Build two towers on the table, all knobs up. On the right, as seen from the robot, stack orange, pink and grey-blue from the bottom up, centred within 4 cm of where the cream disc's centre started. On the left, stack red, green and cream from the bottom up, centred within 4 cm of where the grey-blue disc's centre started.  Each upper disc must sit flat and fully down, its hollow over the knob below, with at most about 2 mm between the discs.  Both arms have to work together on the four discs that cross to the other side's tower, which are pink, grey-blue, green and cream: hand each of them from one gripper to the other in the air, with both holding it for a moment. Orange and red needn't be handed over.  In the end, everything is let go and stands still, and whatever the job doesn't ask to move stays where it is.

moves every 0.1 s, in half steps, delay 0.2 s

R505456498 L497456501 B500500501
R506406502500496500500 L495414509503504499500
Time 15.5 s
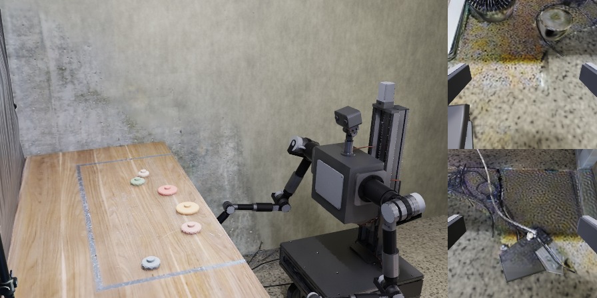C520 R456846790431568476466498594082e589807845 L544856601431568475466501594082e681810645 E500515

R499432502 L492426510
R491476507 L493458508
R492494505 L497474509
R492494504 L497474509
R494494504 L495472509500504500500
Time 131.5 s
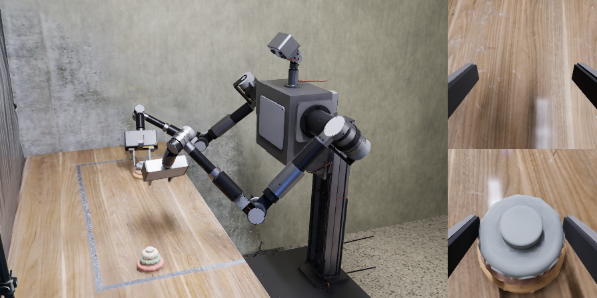C520 R406700737512570430401500483060e471693794 L439677641472571565592500540071e528681587 E500546

R500504500
R500506500
R502506501
R500504500
R500506500
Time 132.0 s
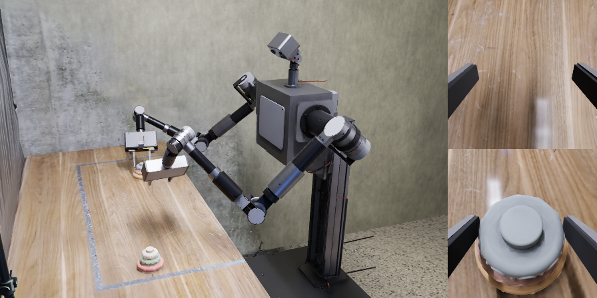C520 R406701737512570430401500483060e472694794 L439677641472571565592500540071e528681587 E500546

R500506500
R500508500
R500506500
R500500500
hold
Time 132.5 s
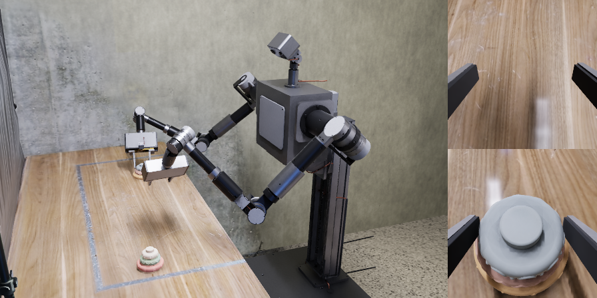C520 R406702737512570430401500483060e473694794 L439677641472571565592500540071e528681587 E500546

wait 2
R500500500500500500514
R500496500500500500514
R500498500500500500508
hold
R500460506
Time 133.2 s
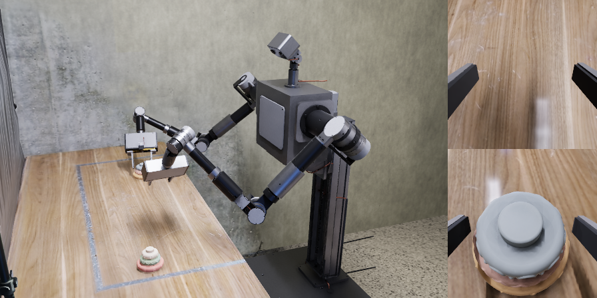C520 R405702737512570430401500483074e472694794 L439677641472571565592500540071e528681587 E500546

R498420512
R493416514
R494430517
R494436517
R495436515
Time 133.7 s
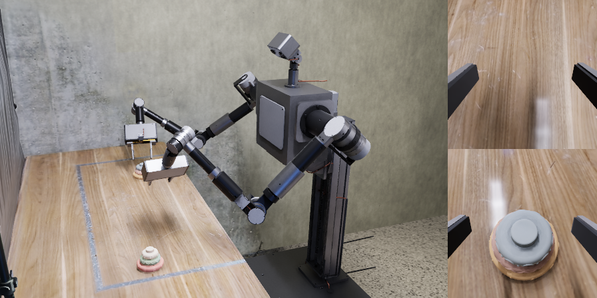C520 R406689740513570430402501483074e467689793 L439677641472571565592500540071e528681587 E500546

R497462509
R497488503
R500498500
hold
hold
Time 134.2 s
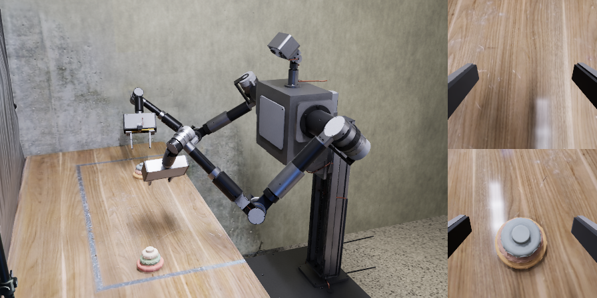C520 R405679742512570430401500483074e462684793 L439677641472571565592500540071e528681587 E500546

hold
hold
hold
hold
hold
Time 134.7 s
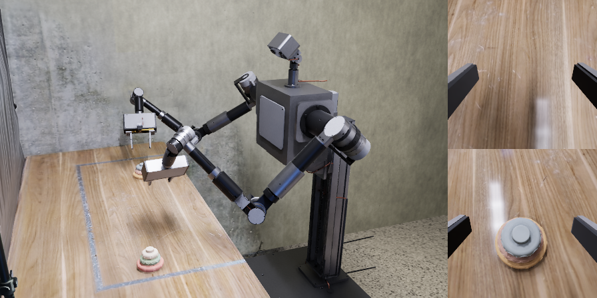C520 R405680742512570430401500483074e462684793 L439677641472571565592500540071e528681587 E500546

hold
hold
hold
hold
hold
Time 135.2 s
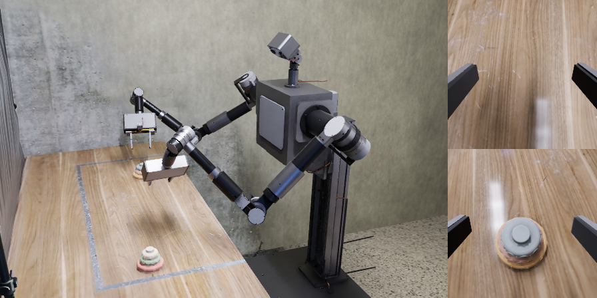C520 R405680742512570430401500483074e462684793 L439677641472571565592500540071e528681587 E500546

done
